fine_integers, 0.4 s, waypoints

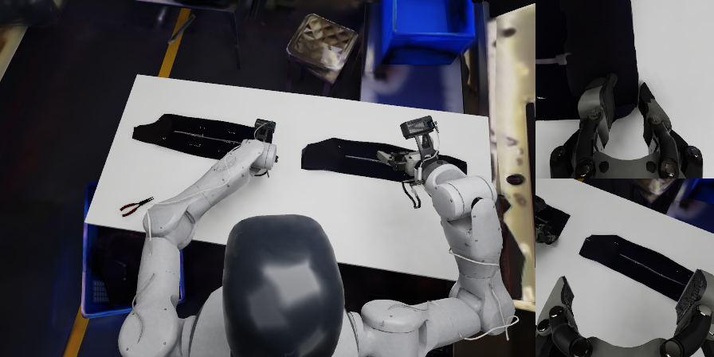R 454 -348 318, 77 22 -60, 27 -96 -1, 121. L 563 8 16, 37 -9 -92, -23 -97 0, 24. Camera 74 6 1144, 34 0 -94, -2 -100 -1
45429,-34771,31801,-26774,-3600,-13336,12060,56273,767,1636,30125,-3563,5985,2383

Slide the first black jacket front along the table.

45429,-34770,31801,-26773,-3601,-13336,12060,56228,903,1626,30138,-3500,5998,420
